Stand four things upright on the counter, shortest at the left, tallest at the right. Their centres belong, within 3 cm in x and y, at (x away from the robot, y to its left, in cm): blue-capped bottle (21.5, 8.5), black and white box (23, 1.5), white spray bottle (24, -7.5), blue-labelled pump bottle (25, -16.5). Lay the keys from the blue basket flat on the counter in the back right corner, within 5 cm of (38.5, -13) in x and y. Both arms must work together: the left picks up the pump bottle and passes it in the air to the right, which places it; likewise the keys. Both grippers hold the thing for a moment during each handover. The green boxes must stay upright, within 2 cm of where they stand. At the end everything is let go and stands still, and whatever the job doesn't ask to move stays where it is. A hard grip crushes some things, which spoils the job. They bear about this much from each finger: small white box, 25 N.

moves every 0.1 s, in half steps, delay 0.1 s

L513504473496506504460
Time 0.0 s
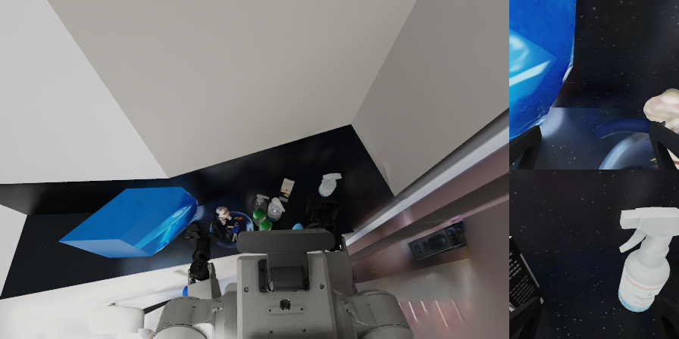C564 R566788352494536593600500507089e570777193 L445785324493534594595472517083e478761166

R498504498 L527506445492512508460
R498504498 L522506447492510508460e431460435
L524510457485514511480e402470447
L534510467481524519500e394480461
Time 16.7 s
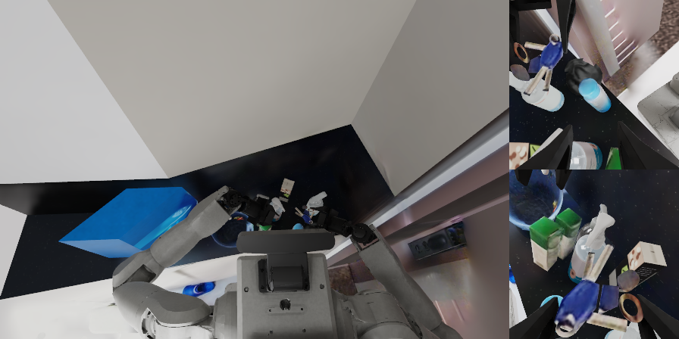C564 R553770326428548550541472587061e637751201 L516764317578560482461524411042e394760259

R557492519498538510490 L485482467476478497534
R555494521500538510490 L485482475478476497523
R553494520500538510490 L485480481480476497505
R551500520498538510490 L485484479480476499500
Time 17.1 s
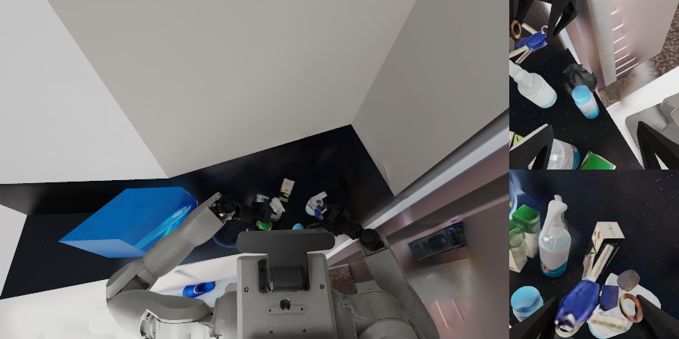C564 R564768331439544566562474574061e628754192 L514760314582556486475512404069e392760252

R551500522500538510490e424534464 L487486481480476499500
R547504522500538510490e417540470 L489486485482474497500
R547508524499540512490 L488488489482474497500
R547516528500538510490 L490494490482474499500
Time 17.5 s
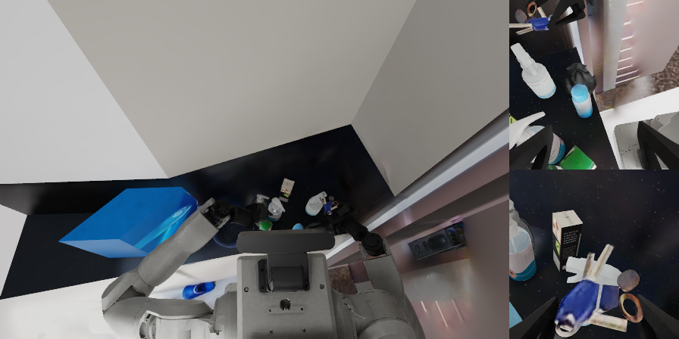C564 R575769337458541581583480553061e613761186 L511757313584554496496498400069e391761243

R545520530502538508490 L492496492484474499500
R541536532500538508490 L494502498486472499500
R537548532500538510490 L496504498486472499500
R529560531498532510490 L498512500490474500500
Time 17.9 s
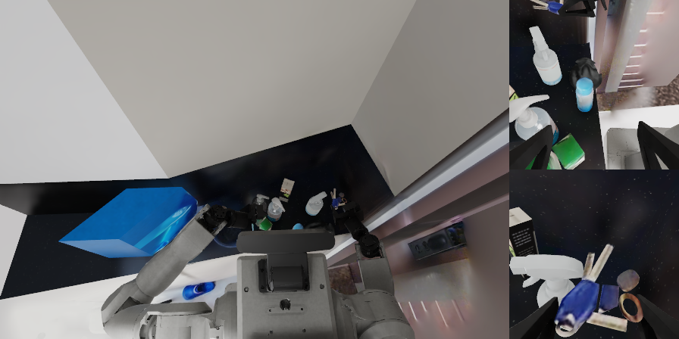C564 R583775342477539589593483532061e601767186 L509757314584555506514490401069e393764236

R527562531498528508490 L500514502494478500500
R521558529500524506490 L500514502494480500500e507506472
R515558531500520506490 L502516506496480502500e505504476
R509562532500516506490 L500520508498482502500
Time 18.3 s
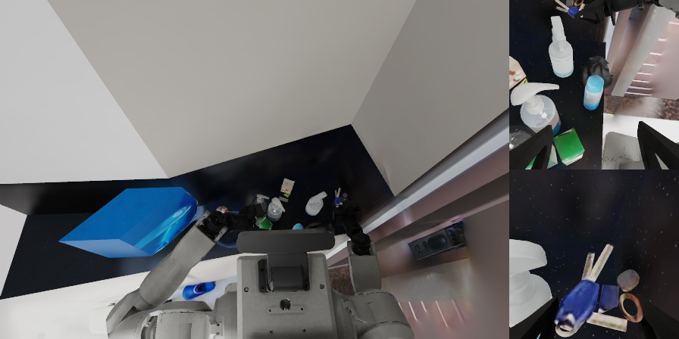C564 R588789348492540591598488513061e588773190 L508760316581555519530488406069e397767229

R508566534500512506490 L500524510498480504500
R507538522500508502490 L502516502496488500500
R501538524500504502490 L504516504498488500500e507504486
R499546532500502504490 L501520512502482502500e507504486
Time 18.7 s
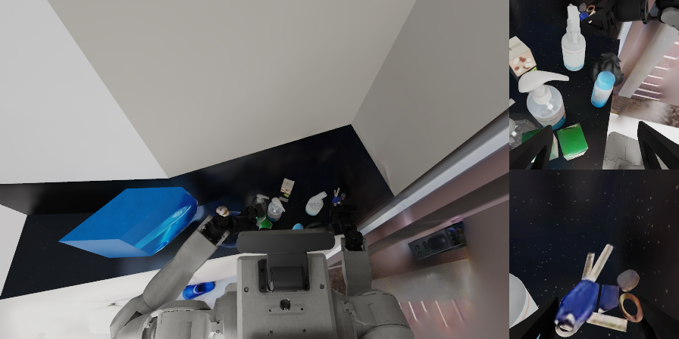C564 R590797352496541591599490509061e583776195 L508763318579556526539487409069e399768225

R500562542498504504490 L499528516502480506500
R499538528 L504518502498490502500
R492528536498496504490 L506516508498488502500
R486530551498492504490 L503524516500482504500
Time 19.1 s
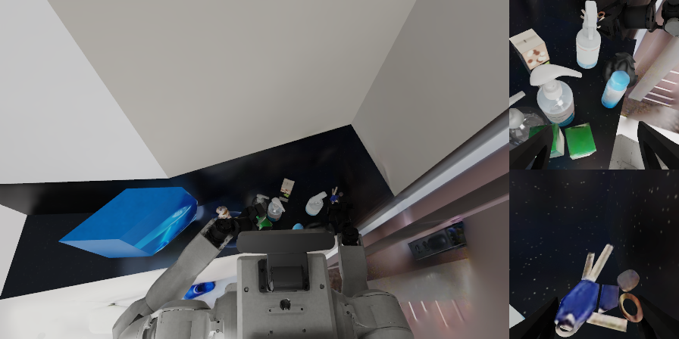C564 R590807358497543590599492507061e582779203 L508767320574558534549489413069e402770223

R487542565496492506490 L503530518500480504500
R481528571496488506490 L509534516498480504500
R477520571496484506490 L505536524500478508500
R481510563498486504490 L505530520500482508500
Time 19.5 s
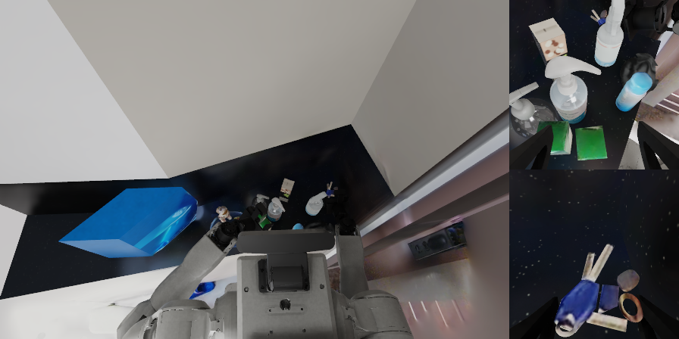C564 R585816372487547588599497516061e584782215 L510774324564561545563491423069e404771223

R490508554498490504490 L501526532504480508500
R486512543496490504490 L502530534504478510500
R489512532496490504490 L509528522500482506500e513508523
R495510520 L515518517500492502500
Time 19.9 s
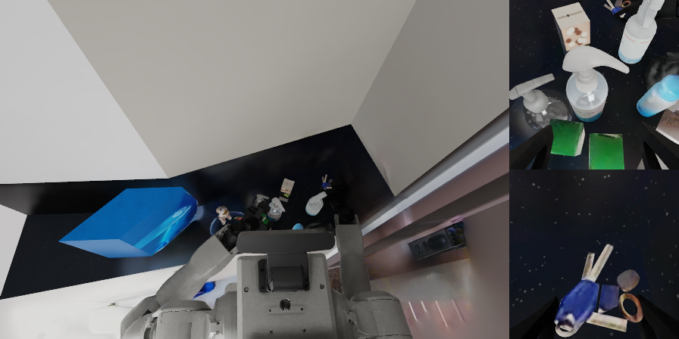C564 R583818379481548586598500521061e587783223 L511780327555565552572494431069e406772225

R500510508 L503512526504492504500
R498510502 L505514522502492504500
R498506502 L509512512500494502500e499500526
R498504504 L510510510500494502500e487494531
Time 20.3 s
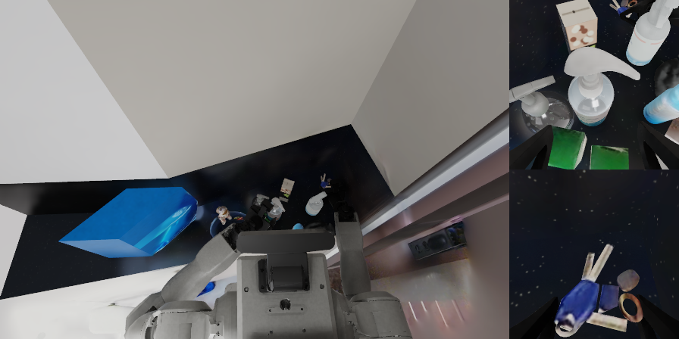C564 R583820380481549585598501521061e587784225 L512782331550565557576497435069e408773228

R498504504 L501508516
R496504504 L493508524504494504500
R498504502 L501510516502494502500
R496502502 L502508508e483490527
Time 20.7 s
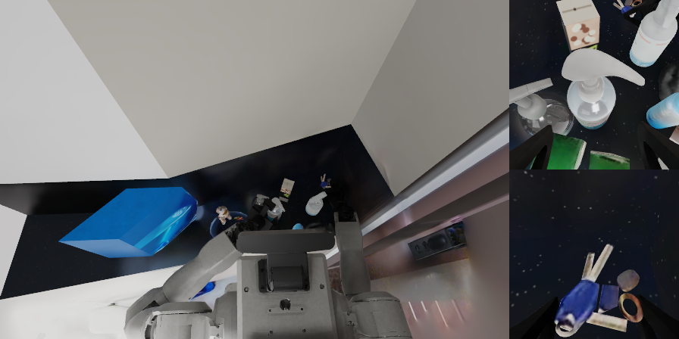C564 R583821380481549585598501522061e587784226 L512784334547566559578499438069e406773232

L504502502e479488529
R498498502 L496498504
R498496502 L485494515
L498498504
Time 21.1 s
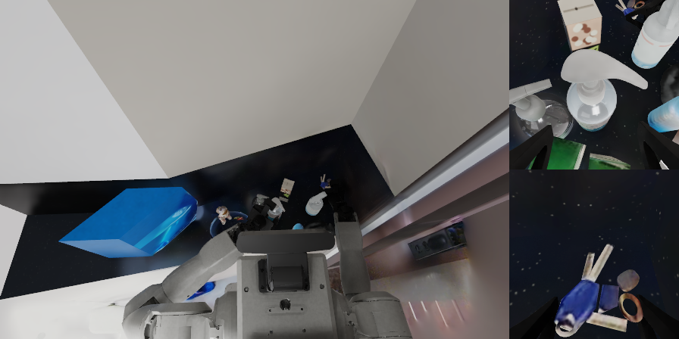C564 R583821380481549585598501522061e587784226 L512784335547565560579500438069e405772235

hold
hold
hold
hold
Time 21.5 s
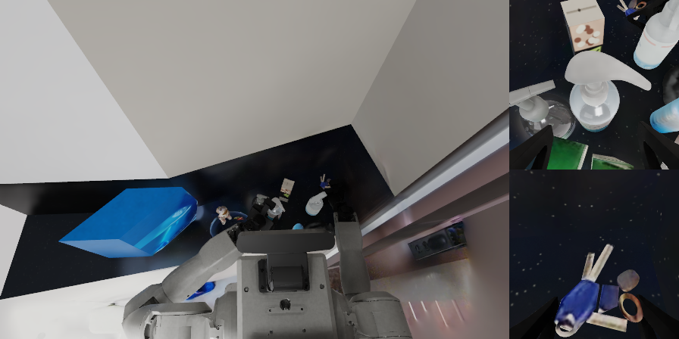C564 R583821380481549585598501522061e587784226 L513784334547565559579499438069e405772235

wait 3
R500500500500500500514 L511518517
R500500500500500500508 L523536533
R502474490500500500478 L526540541e508500552
R505448480500500500471 L526530537e501496556
